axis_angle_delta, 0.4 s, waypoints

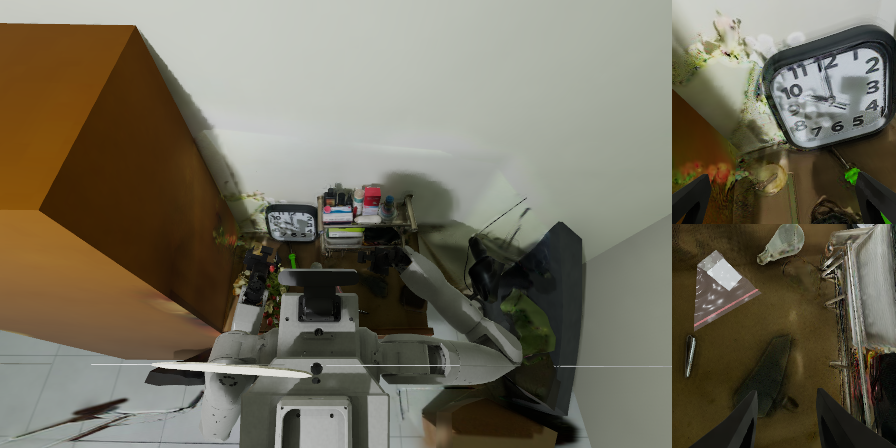R 405 -188 274, 22 43 -88, 98 -10 19, 36. L 442 235 321, 92 -2 -39, -15 -94 -32, 89. Camera -107 -28 1520, 49 -2 -87, -1 -100 1

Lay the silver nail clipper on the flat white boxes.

right position: -9.2 0.0 -13.3; rotation: 0.47 0.77 -0.43 9.6; gripper: 3.5
